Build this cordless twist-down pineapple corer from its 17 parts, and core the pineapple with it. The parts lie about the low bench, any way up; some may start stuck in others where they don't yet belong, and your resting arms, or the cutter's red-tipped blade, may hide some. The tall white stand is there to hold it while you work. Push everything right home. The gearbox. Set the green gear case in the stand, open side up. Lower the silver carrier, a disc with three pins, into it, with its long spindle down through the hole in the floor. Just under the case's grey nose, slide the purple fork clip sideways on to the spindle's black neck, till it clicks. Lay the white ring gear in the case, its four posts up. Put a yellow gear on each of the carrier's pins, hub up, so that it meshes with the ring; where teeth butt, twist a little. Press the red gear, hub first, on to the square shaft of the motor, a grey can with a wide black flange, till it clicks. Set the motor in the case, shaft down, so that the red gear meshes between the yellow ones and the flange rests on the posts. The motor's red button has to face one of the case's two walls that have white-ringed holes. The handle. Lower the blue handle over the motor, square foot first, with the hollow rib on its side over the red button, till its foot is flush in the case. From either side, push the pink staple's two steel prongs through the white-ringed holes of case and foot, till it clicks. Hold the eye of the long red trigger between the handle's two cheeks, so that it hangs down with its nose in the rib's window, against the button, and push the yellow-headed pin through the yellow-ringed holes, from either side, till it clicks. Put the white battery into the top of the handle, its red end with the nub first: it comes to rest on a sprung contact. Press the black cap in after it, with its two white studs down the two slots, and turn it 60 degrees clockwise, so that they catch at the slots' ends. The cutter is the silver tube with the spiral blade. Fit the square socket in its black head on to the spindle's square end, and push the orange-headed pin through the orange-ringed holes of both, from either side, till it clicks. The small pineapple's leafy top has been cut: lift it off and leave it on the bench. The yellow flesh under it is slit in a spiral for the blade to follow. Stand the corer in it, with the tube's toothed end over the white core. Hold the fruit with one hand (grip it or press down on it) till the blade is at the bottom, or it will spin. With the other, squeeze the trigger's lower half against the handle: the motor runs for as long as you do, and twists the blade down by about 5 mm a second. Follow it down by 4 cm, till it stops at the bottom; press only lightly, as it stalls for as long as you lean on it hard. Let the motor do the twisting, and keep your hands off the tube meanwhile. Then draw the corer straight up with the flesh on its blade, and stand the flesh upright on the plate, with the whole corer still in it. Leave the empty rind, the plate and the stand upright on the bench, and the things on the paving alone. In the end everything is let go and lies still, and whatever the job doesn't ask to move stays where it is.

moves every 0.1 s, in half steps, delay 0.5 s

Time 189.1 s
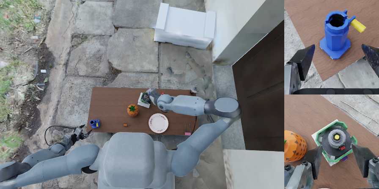C573 R509800341472587542580497560047e605683287 L386821282538570560584500446071e355680210

hold
hold
hold
hold
L503508506
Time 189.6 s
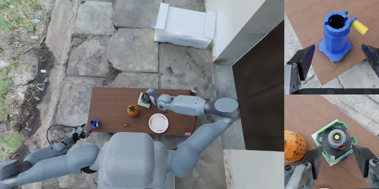C573 R509800341472587542580497560047e605683287 L387822284538570560584500446071e354682212

L508516513
L513524523
L513526525
L513524523
L508518515
L507514511
L505512511
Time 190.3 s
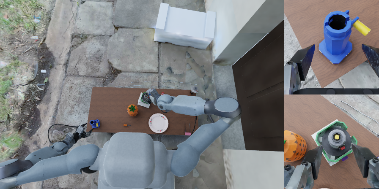C573 R509800341472587542580497560047e605683287 L388825286538570560584500446071e354684214

L505512511
L505512511
L505508507
L505506507
L503510510
